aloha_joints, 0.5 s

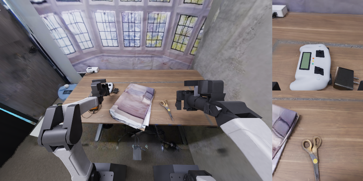R joints 1 72 70 -43 0 -1, 329 -246 216, 72 0 -69, 2 -100 2, 74. L joints 5 115 73 17 -1 -1, 554 305 87, 90 11 -42, 12 -99 1, 35. Camera 58 16 640, 68 3 -73, 2 -100 -2
[0.092, 2.004, 1.270, 0.305, -0.022, -0.013, 0.48, 0.015, 1.254, 1.230, -0.742, 0.008, -0.015, 1.00]

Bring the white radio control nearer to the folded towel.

[0.093, 2.190, 1.548, 0.216, -0.017, -0.008, 0.48, 0.015, 1.254, 1.230, -0.742, 0.008, -0.015, 1.00]
